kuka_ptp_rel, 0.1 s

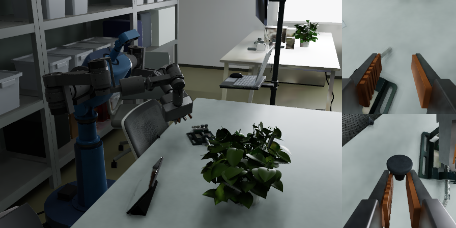R joints 42 86 -39 -50 -86 83, 442 -84 153, -21 57 -79, 76 61 24, 11. L joints -28 84 -96 -32 65 -60, 470 -13 153, 71 -42 -56, -59 -79 -16, 27. Camera 988 -1676 805, -32 88 -34, 94 34 0

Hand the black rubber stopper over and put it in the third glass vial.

R: GRIP(7.5)
L: PTP_REL {A1 1.31, A2 -0.67, A3 -2.39, A4 2.94, A5 -1.98, A6 2.01}
L: GRIP(27.2)
